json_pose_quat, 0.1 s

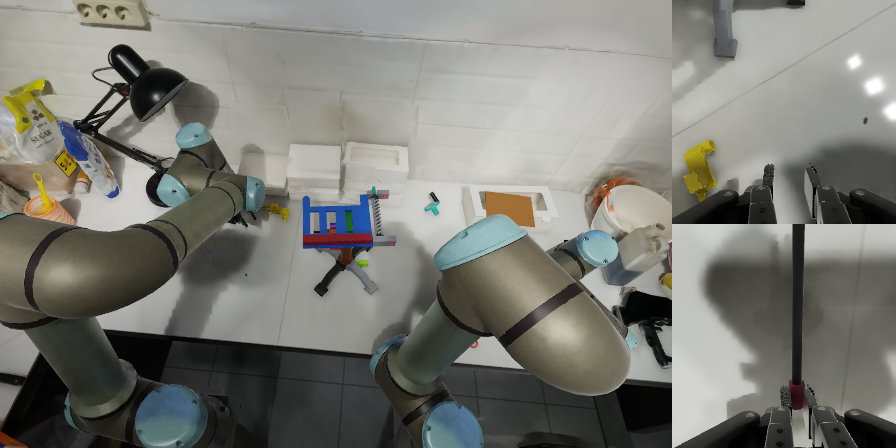R 428 -557 73, 27 0 -96, 2 100 0, 12. L 535 238 111, -7 -26 -96, -84 54 -9, 27. Camera -96 -38 1053, 56 2 -83, 6 -100 2
{"right": {"position": [0.428, -0.557, 0.073], "rotation": [0.138, 0.010, 0.990, 0.000], "gripper": 0.012}, "left": {"position": [0.535, 0.238, 0.111], "rotation": [0.092, 0.469, -0.873, 0.099], "gripper": 0.027}}

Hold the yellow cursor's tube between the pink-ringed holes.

{"right": {"gripper": 0.000}, "left": {"position": [0.547, 0.235, 0.102], "rotation": [0.112, 0.494, -0.855, 0.108], "gripper": 0.028}}
